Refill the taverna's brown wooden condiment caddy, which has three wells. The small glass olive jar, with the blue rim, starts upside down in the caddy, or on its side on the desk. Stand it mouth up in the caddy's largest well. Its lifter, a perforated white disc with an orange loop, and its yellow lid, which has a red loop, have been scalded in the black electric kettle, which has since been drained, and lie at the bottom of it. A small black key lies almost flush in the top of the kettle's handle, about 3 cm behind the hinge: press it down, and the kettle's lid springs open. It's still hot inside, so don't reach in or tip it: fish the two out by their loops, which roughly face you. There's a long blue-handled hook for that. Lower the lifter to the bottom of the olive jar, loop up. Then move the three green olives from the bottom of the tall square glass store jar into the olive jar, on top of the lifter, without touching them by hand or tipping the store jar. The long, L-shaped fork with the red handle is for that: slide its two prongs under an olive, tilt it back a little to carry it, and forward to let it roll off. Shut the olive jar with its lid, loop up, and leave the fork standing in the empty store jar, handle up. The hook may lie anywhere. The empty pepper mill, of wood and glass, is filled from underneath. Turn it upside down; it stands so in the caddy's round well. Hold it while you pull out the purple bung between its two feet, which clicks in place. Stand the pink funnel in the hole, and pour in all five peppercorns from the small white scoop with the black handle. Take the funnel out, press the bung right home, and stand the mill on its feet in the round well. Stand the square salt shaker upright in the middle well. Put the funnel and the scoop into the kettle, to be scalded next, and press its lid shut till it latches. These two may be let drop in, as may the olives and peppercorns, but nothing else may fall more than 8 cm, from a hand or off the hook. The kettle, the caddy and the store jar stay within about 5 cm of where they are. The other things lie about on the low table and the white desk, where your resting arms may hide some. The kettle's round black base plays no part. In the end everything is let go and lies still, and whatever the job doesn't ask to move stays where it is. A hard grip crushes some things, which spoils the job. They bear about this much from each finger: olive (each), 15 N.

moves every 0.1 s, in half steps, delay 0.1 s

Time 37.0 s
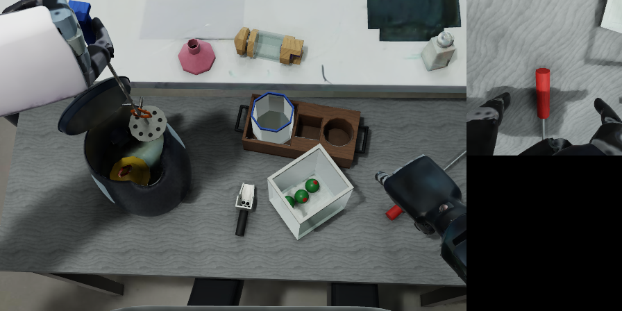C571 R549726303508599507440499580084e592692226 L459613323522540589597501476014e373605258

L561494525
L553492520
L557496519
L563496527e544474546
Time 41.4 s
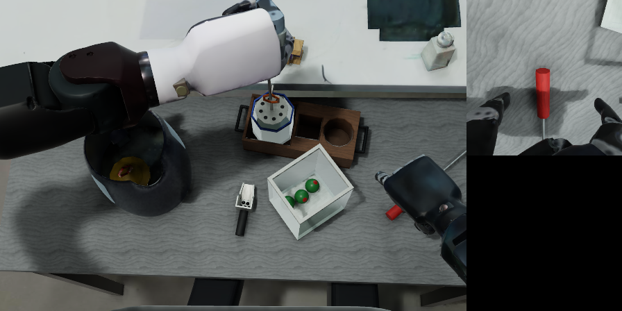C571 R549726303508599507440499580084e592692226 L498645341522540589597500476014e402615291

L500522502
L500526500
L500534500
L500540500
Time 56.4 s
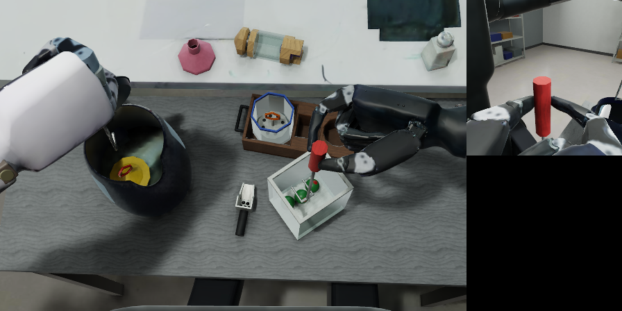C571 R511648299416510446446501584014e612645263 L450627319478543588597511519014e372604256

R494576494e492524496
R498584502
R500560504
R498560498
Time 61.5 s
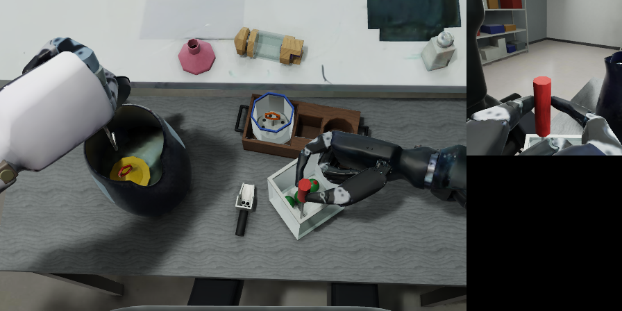C571 R509683299418511444444502583014e603664260 L450627319478543588597511519014e372604256

R481494525
R481494525
R492492508504500504490
R502488492508500506490
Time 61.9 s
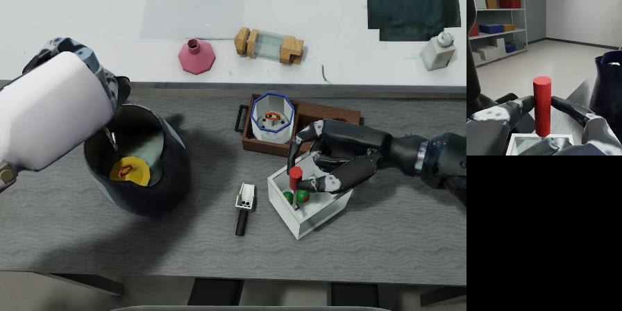C571 R507683303418511444444502583014e600665262 L450627319478543588597511519014e372604256

R509486482510500508490
R513486477510500510490
R517488479510502508490e514518467
R517488479510502508490e512522465
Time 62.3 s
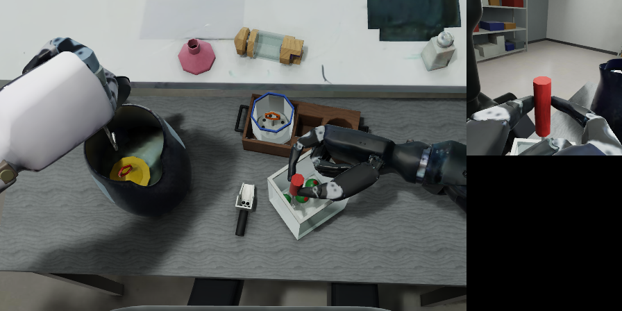C571 R507682300418511444443495582014e601666260 L450627319478543588597511519014e372604256

R515478477506500508490
R515470477504498506490
R519444483506500506490
R524426489508500506490e529478485
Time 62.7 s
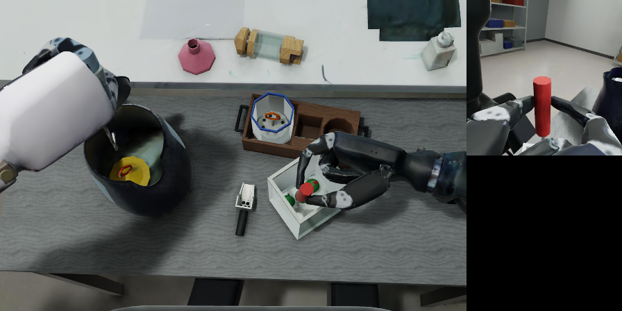C571 R510678297417510445444489582014e604667256 L450627319478543588597511519014e372604256

R526418491508500504490e529472489
R522418491506500504490
R518412491
R514402495
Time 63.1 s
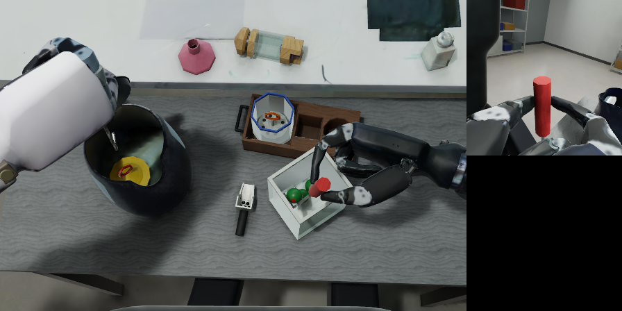C571 R514664295417509445444486582014e609662254 L450627319478543588597511519014e372604256

R510398498506500500490
R508402498508500500490
R504436500506500500490
R502470500
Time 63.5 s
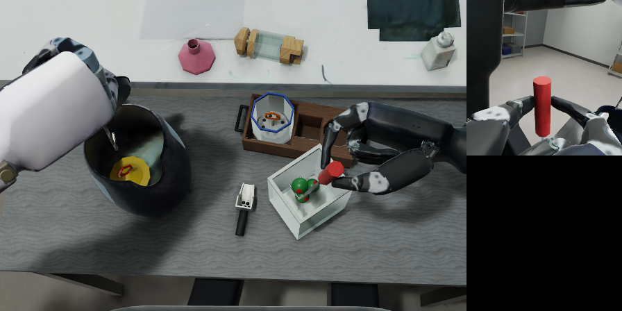C571 R515648295417509445445485582014e613654256 L450627319478543588597511519014e372604256

R500490500
R500494498
R500494498
R500494496
R500494498
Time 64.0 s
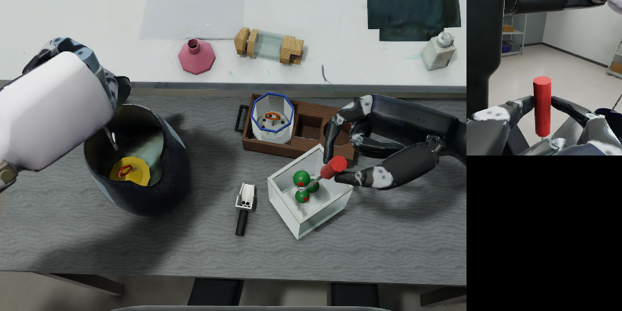C571 R516646295417510446445484582014e613652257 L450627319478543588597511519014e372604256

hold
hold
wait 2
R493504528500496500490
R489508557500494500490
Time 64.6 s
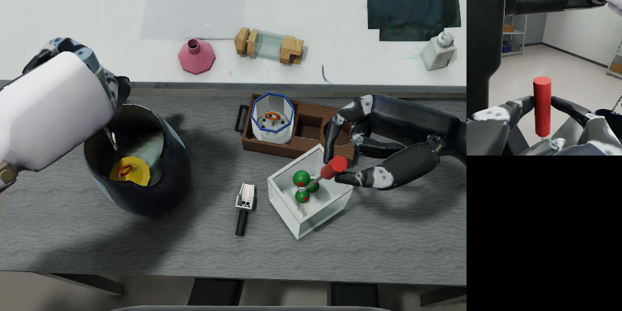C571 R516645295417510445444484581014e612652258 L450627319478543588597511519014e372604256

R486508581500494500490
R482506583502492500490
R483502565502494502490
R481500565502494502490
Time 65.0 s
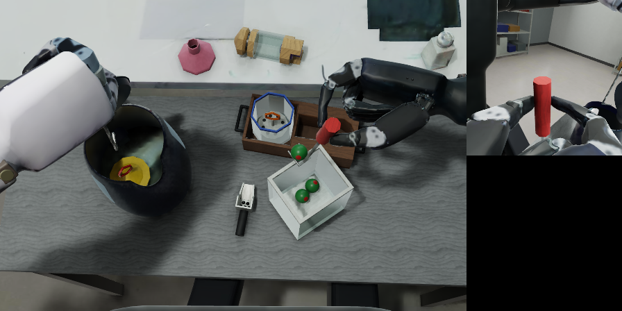C571 R515647308420511441440485579014e606652266 L450627319478543588597511519014e372604256

R481506569502492500490
R483504561
R479506561500494500490
R481514561500492500490
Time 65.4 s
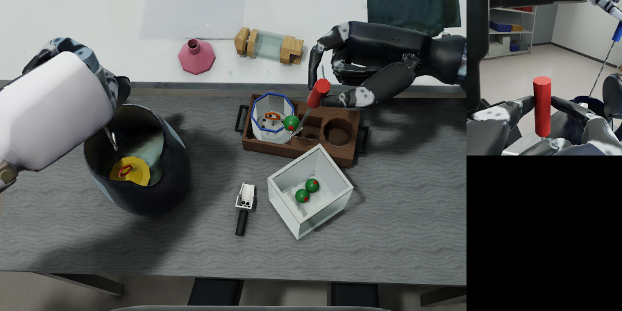C571 R513649319422511438437485576014e597651274 L450627319478543588597511519014e372604256

R481514555
R482520537
R487528525502496502490
R491534520
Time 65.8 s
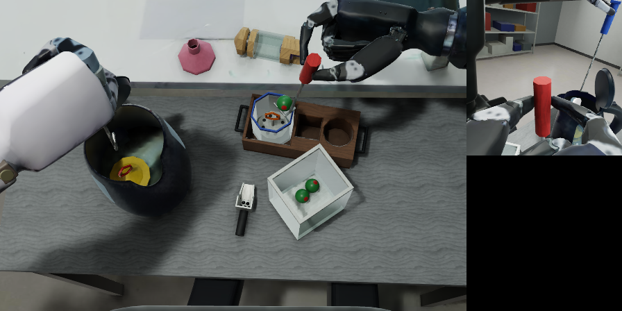C571 R511652327424511436435485575014e588651280 L450627319478543588597511519014e372604256

R491524512
R492520504
R496520500
R498524500
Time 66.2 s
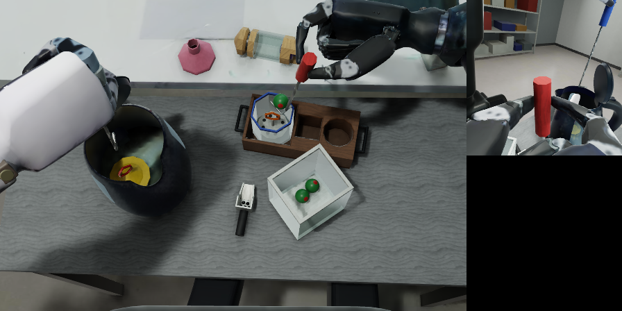C571 R510655329424511436435484574014e584652282 L450627319478543588597511519014e372604256

R498524500e484522497
R498528498e484524497
R498524500
R498526498
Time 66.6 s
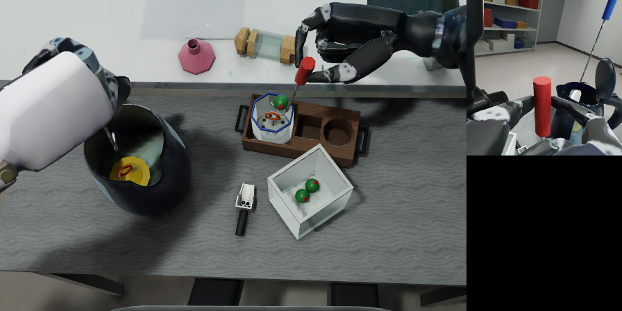C571 R510658330425511435434484574014e583655281 L450627319478543588597511519014e372604256

R500518500
R500512498
R500510498
R500510498
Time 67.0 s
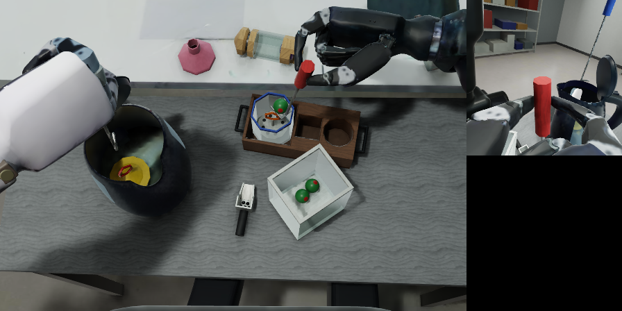C571 R510660330424511435434485574014e582656281 L450627319478543588597511519014e372604256

R500508498
R500508498
R500506500
R498504500
hold
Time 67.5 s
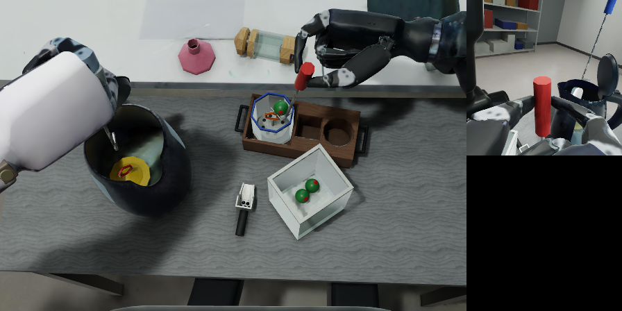C571 R510661329425511435434485574014e581656281 L450627319478543588597511519014e372604256

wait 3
R489498515492502494490
R477496529484506491490
R466494540479504485490
R460492544479500483490
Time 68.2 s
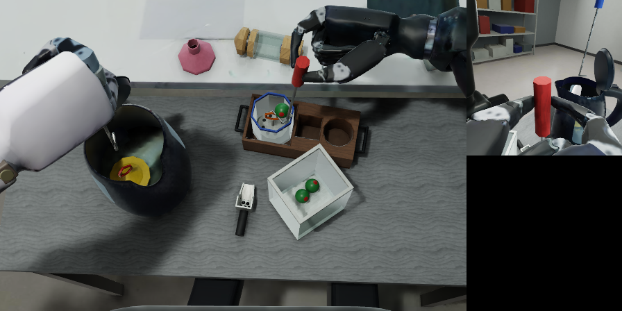C571 R508662333423509436436493576014e579655283 L450627319478543588597511519014e372604256

R469488529487498489490
R467486528490498490490
R471492527485500489490
R471494527485500489490
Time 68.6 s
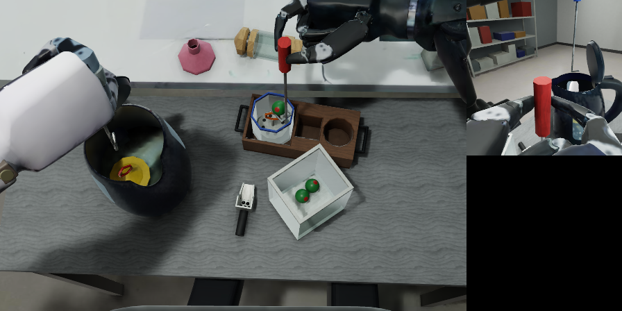C571 R504662339424508436436507577014e570649288 L450627319478543588597511519014e372604256

R475490519492498492490
R479490517494498492490
R481492515494500492490
R481492515494500494490
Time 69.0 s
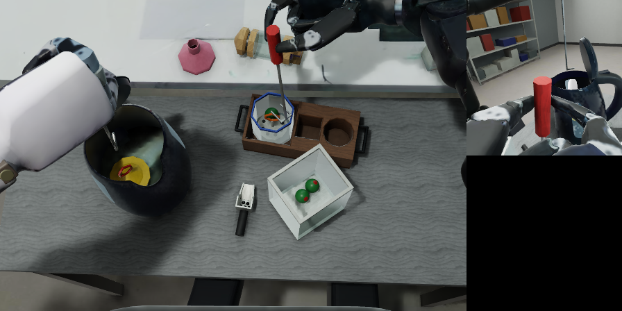C571 R501662343424508435437516576014e560644292 L450627319478543588597511519014e372604256

R483492513494498494490
R479492515494500494490
R476490509496502492490
R484492505
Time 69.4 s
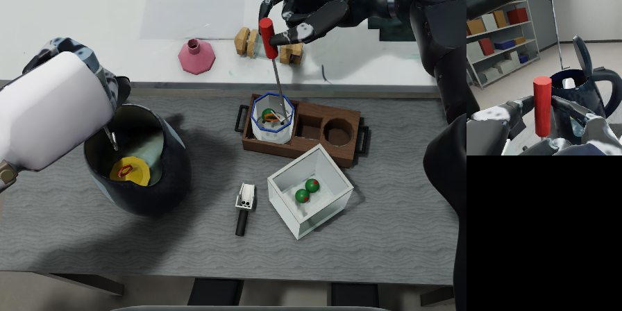C571 R498662345424508436438522576014e551640294 L450627319478543588597511519014e372604256

R494494502
R498496504
R500496504
R500496504
R500496504
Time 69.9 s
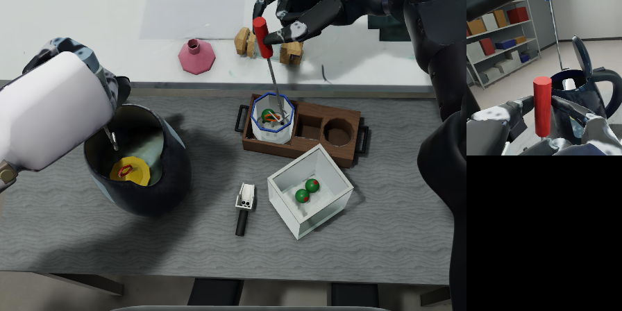C571 R497662345424508435438524575014e549639294 L450627319478543588597511519014e372604256

hold
hold
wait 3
R506470490502500502490
R509440480504502502490
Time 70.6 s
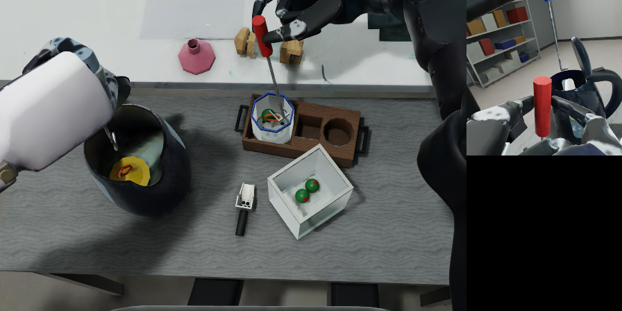C571 R496661345424509436439524576014e552638294 L450627319478543588597511519014e372604256

R532438450508500506490
R549446434512502505490
R554458421512502505490
R556468413512502505490e640506445
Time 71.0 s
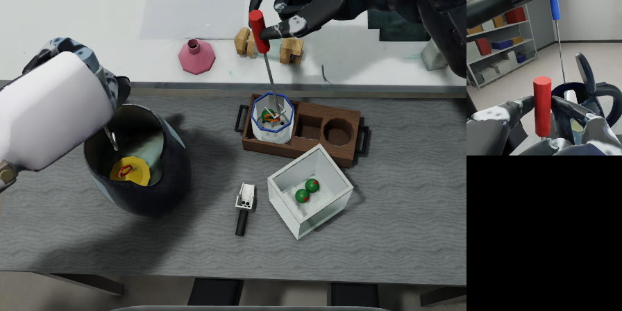C571 R497651339422509438440519578014e572640290 L450627319478543588597511519014e372604256

R554476415510504506490e626496444
R554486423510504502490
R549486426510504504490
R542490424506504506490
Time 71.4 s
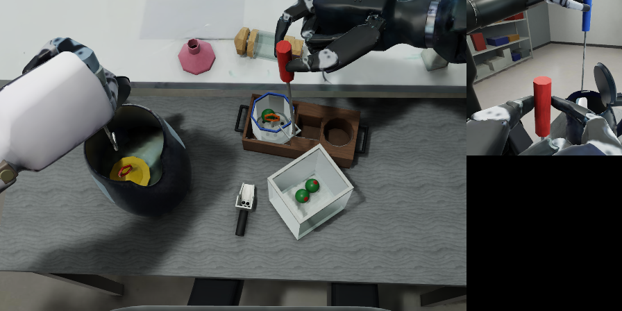C571 R505645325420511441442511581014e592641281 L450627319478543588597511519014e372604256

R540492422504502506490e577482444
R536498424504502504490e572472449
R535500434506502502490
R529496443
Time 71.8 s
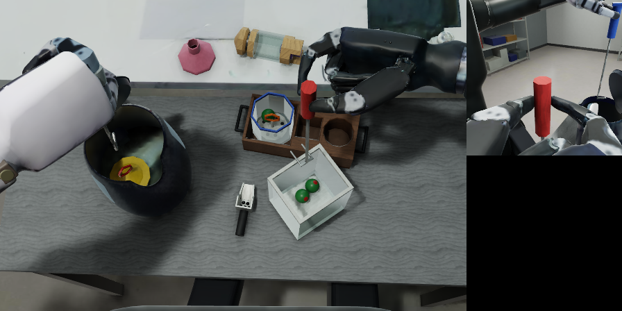C571 R510643312418510443443506582014e605639273 L450627319478543588597511519014e372604256

R522498453502500502490
R516496463e529478475
R513504471502500504490e521480483
R509512480
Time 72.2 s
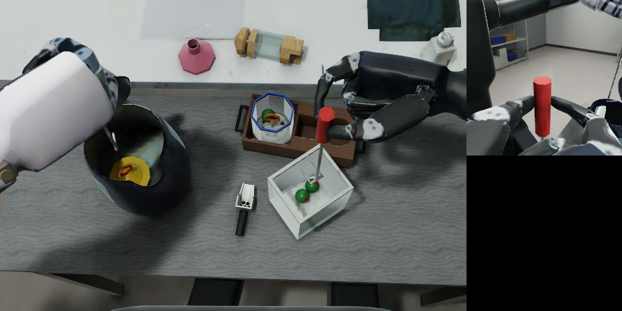C571 R514642305418510444444504583014e611637267 L450627319478543588597511519014e372604256

R505512482
R503512484
R503514484
R503514484
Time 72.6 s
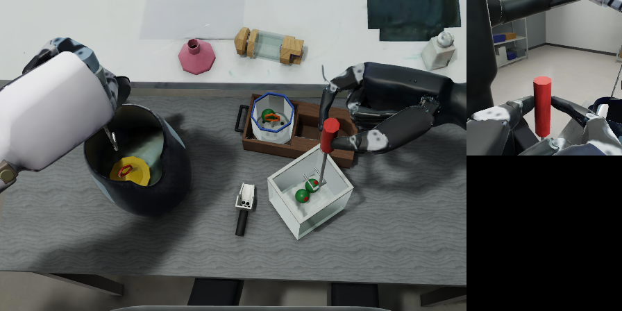C571 R515644304417510444444503583014e612636266 L450627319478543588597511519014e372604256

R503512484
R503508486
R502504490
R500500492e504492498
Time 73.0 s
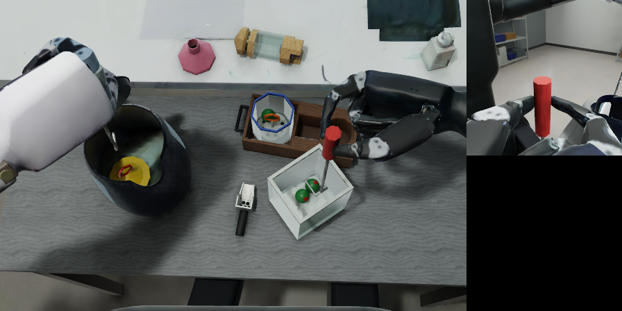C571 R515646302417510444444503583014e613637264 L450627319478543588597511519014e372604256

R500500492e502492500
R500496492
R500492494
R500496496
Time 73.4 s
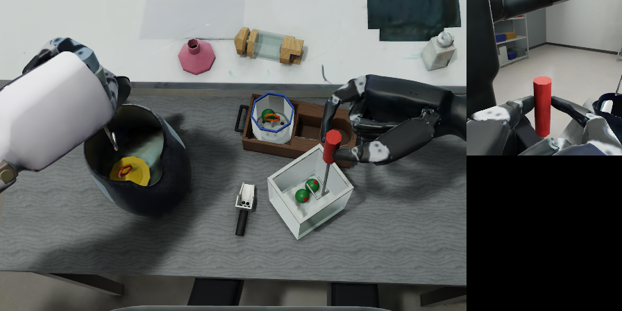C571 R515647301418510444444504583014e613637264 L450627319478543588597511519014e372604256

R500496496
hold
hold
hold
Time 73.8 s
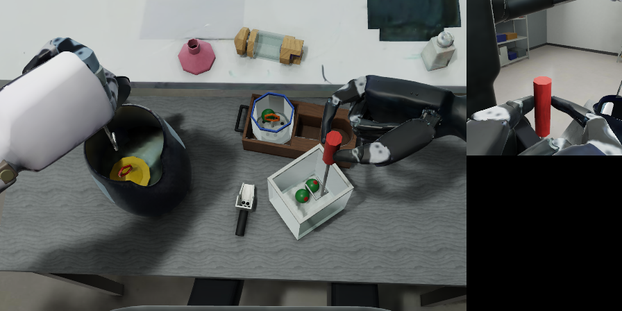C571 R515646301418510444444503583014e613637264 L450627319478543588597511519014e372604256

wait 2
R502518500502496502490
R504536498502494504490
R504564502
R502582502494498500490
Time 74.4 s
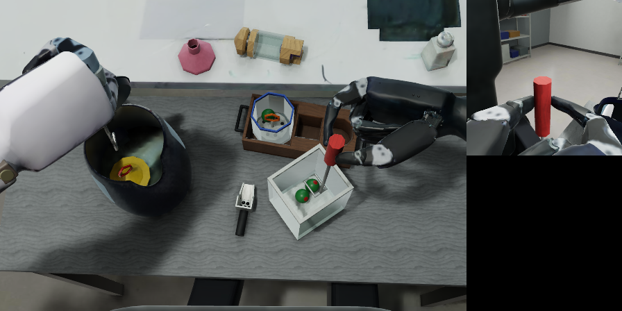C571 R516648301419510442442499581014e613639264 L450627319478543588597511519014e372604256

R500588500494498500490
R498590500
R498568500
R498570498
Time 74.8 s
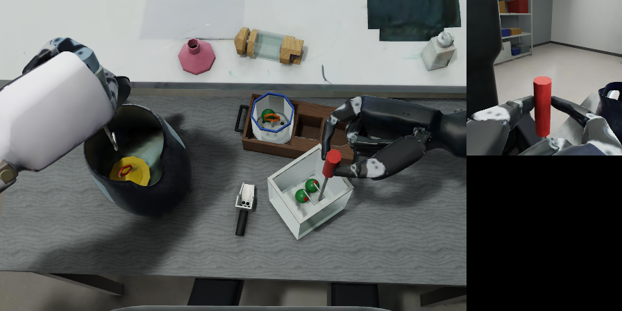C571 R517661301420510441441499581014e611646263 L450627319478543588597511519014e372604256

R498578500
R498566500e481556485
R496556498e483552485
R498548498
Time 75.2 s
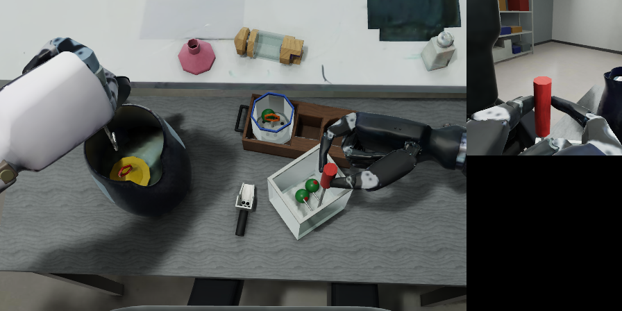C571 R517672301420510441441500580014e609653262 L450627319478543588597511519014e372604256

R498550500
R498544498
R498534500
R498528500e485534487
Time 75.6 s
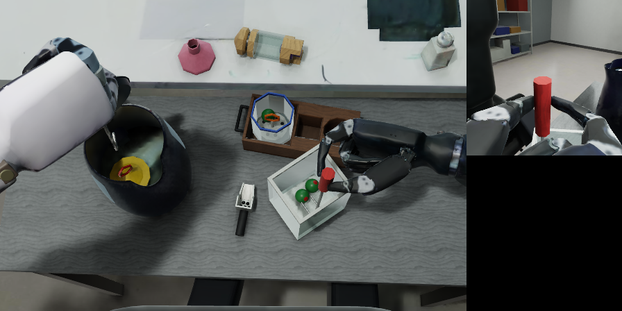C571 R516679301419509441441500581014e606659260 L450627319478543588597511519014e372604256

R494520504e486532491
R490514508
R489512515
R487510521
